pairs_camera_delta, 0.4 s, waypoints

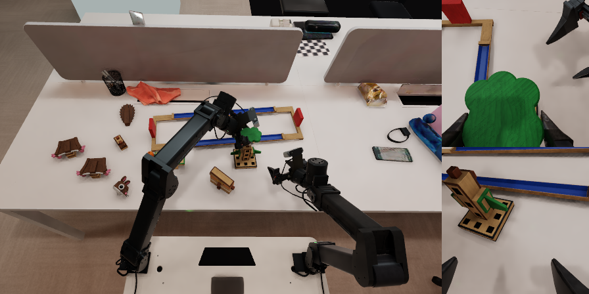R 230 73 930, -49 -31 81, 87 -24 43, 86. L 105 -44 910, 69 29 66, 15 84 -52, 70. Camera 915, 2 -53 -85

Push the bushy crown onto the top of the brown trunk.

R: position x=-1 y=+3 z=+1 rotation rx=-0.5 ry=-0.4 rz=+0.2 grip=+1 | L: position x=+4 y=+16 z=+6 rotation rx=-0.2 ry=+1.4 rz=+4.0 grip=-41
